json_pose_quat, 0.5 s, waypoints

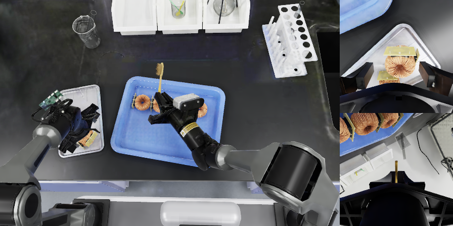R 330 82 142, 81 57 -15, -43 74 51, 4. L 249 334 60, 14 16 -98, -86 51 -4, 81. Camera 2 4 856, 36 7 -93, 2 -100 -7
{"right": {"position": [0.330, 0.082, 0.142], "rotation": [0.544, -0.027, 0.759, 0.357], "gripper": 0.004}, "left": {"position": [0.249, 0.334, 0.060], "rotation": [0.101, -0.493, 0.863, 0.036], "gripper": 0.081}}

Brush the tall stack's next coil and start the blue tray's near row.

{"right": {"position": [0.328, 0.084, 0.145], "rotation": [0.542, -0.031, 0.760, 0.357], "gripper": 0.000}, "left": {"position": [0.250, 0.337, 0.049], "rotation": [0.093, -0.488, 0.866, 0.050], "gripper": 0.082}}
